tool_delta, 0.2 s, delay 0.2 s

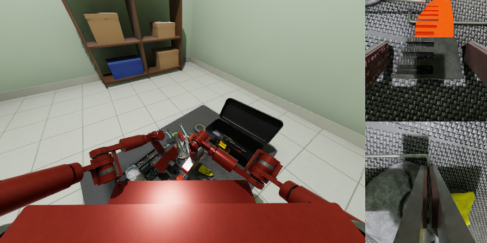R 76 754 324, 8 99 9, 62 -12 77, 1. L -42 775 297, 45 81 -36, -62 0 -78, 73. Base. Camera 794, 0 71 71, 100 0 0

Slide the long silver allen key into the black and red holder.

R500500500500500500499 L493502499500499499499 B500500500
